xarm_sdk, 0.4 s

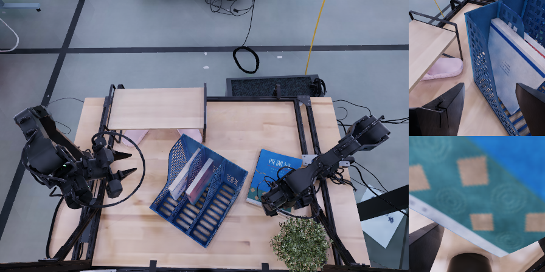R -159 -308 34, -29 -10 -95, 28 -96 1, 77. L -67 217 323, 38 -72 -59, -89 -46 -2, 43. Camera -310 -36 1041, 42 4 -91, 2 -100 -3
right.set_servo_cartesian([-158.7, -307.9, 34.4, 179.1, 17.7, 15.9])
right.set_gripper_position(825)
left.set_servo_cartesian([-66.7, 216.6, 322.7, -178.1, -54.1, -64.4])
left.set_gripper_position(458)

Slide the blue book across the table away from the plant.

right.set_servo_cartesian([-137.2, -308.1, 35.6, 179.0, 19.0, 18.5])
right.set_gripper_position(831)
left.set_gripper_position(471)
